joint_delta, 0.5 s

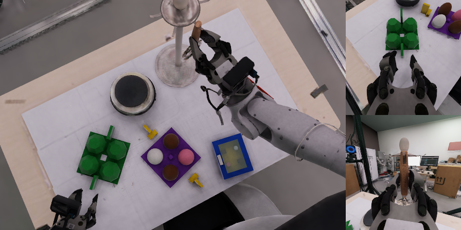R joints -81 -60 54 -86 -60 13 -48, 472 -168 333, 85 24 46, 27 -96 0, 23. L joints 96 -40 -52 -80 66 -15 19, 288 258 54, 59 -59 -55, -71 -71 0, 33. Camera 230 20 1024, 16 -8 -98, -46 -89 0

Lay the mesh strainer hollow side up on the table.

R496506503475502507514477 L499498500501501498511501
